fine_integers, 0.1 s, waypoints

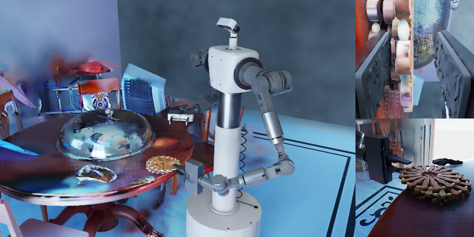R 290 -116 159, 47 88 0, 88 -47 1, 93. L 427 216 33, 44 -90 -1, 0 -1 100, 26. Camera 948 1676 882, -32 -88 -34, -94 34 0
28993,-11569,15907,-15567,-9471,-15606,9320,42739,21564,3295,15497,3502,3588,2586

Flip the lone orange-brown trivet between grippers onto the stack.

28516,-12489,15890,-15562,-9432,-15585,9382,42002,22914,3273,15473,3553,3534,2588
